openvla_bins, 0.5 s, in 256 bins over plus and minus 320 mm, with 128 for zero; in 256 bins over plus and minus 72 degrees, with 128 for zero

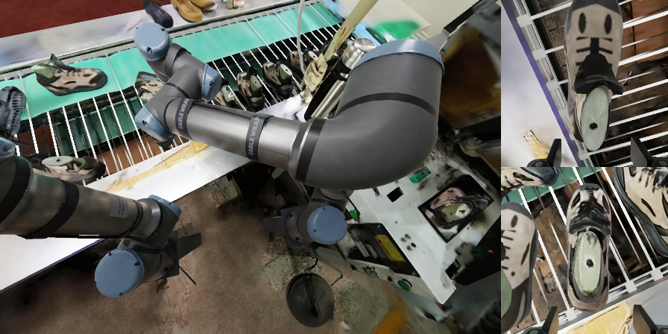R -255 -257 664, -13 7 99, 99 -7 13, 69. L -759 -42 541, 11 26 96, -21 -94 28, 66. Camera 757, 10 -32 -94

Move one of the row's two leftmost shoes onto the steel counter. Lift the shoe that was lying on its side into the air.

128 128 129 128 128 128 204 127 128 128 128 128 128 190
